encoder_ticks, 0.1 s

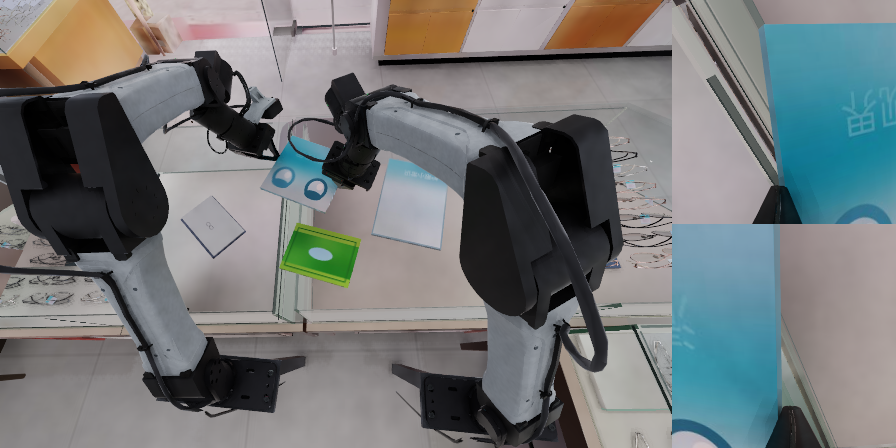R joints 31 125 99 -48 -9 49, 402 37 41, 14 27 -95, -28 -91 -30, 0. L joints 5 125 100 -55 26 24, 462 199 54, 19 -42 -89, -40 -86 32, 0. Camera 67 3 541, 42 7 -90, 8 -100 -4
2395,3475,3172,1500,1946,2609,0,2110,3475,3184,1425,2340,2326,0

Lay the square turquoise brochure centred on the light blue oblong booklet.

2350,3364,3102,1531,1851,2494,0,2008,3400,3094,1470,2386,2187,0
